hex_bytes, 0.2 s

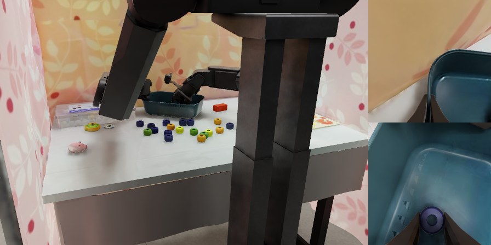R -49 370 1175, -64 77 4, 5 -2 100, 26. L -152 334 1232, 33 60 73, 94 -17 -28, 4. Camera 391, 0 34 94, 100 -1 0

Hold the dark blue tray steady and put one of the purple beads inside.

8058017F5803807804DB7800800800800800800FFF
